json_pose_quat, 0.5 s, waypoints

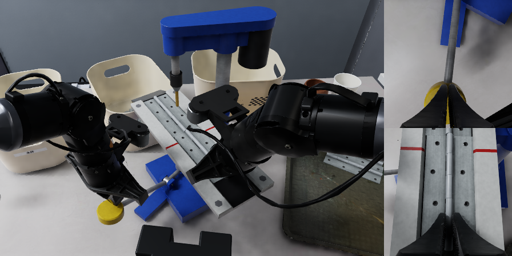R 233 -65 191, 48 25 -84, 47 -88 1, 7. L 228 120 122, 10 -8 -99, -60 -80 0, 0. Camera -116 6 597, 73 -5 -68, -7 -100 0
{"right": {"position": [0.233, -0.065, 0.191], "rotation": [0.063, -0.931, -0.236, -0.272], "gripper": 0.007}, "left": {"position": [0.228, 0.120, 0.122], "rotation": [0.021, 0.946, -0.319, 0.060], "gripper": 0.000}}

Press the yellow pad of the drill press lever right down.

{"right": {"position": [0.302, -0.028, 0.187], "rotation": [0.063, -0.931, -0.237, -0.270], "gripper": 0.000}}
